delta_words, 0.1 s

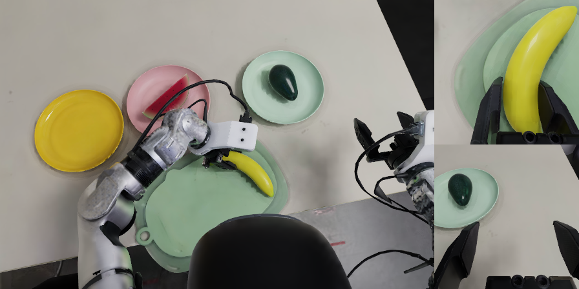R 303 508 206, -14 40 91, 99 0 15, 80. L 41 610 159, 60 79 -16, -24 -1 -97, 34. Camera 636, 0 95 30, 100 0 0

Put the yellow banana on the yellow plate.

R right 0 open 1 L left 1 up 9 tipaway 0 close 34
